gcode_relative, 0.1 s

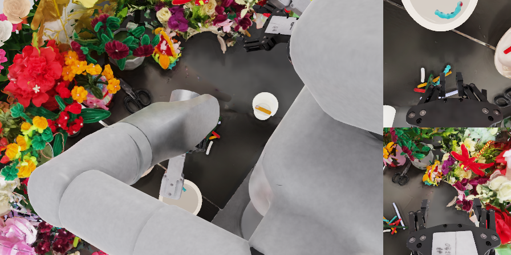R 268 -226 229, 82 11 -56, 15 -99 3, 70. L 256 20 47, 0 -1 -100, 91 41 0, 17. Camera 63 261 1249, 17 -23 -96, -81 -59 0

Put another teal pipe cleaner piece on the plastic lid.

T2 G91 G1 X-1.8 Y-1.6 Z-0.5 A-0.4 B0.5 C-6.7 S17.4
